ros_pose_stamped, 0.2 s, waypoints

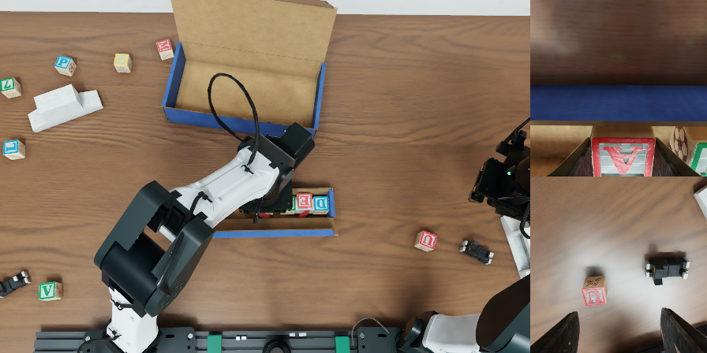R 247 -372 154, 0 0 -100, -44 -90 0, 50. L 273 22 32, 0 0 -100, 3 -100 0, 35. Camera 40 41 903, 32 -2 -95, 0 -100 2
right_pose: {position: {x: 0.2474, y: -0.3718, z: 0.1535}, orientation: {x: 0.974, y: -0.225, z: 0.001, w: 0.002}}
right_gripper: {position: 0.0496}
left_pose: {position: {x: 0.2732, y: 0.0222, z: 0.0324}, orientation: {x: -1.000, y: -0.014, z: 0.002, w: 0.000}}
left_gripper: {position: 0.0348}

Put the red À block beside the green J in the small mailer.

right_pose: {position: {x: 0.2444, y: -0.3655, z: 0.1516}, orientation: {x: 0.984, y: -0.181, z: -0.001, w: -0.001}}
right_gripper: {position: 0.0641}
left_pose: {position: {x: 0.2742, y: 0.0238, z: 0.0344}, orientation: {x: -1.000, y: -0.008, z: 0.003, w: 0.000}}
left_gripper: {position: 0.0472}
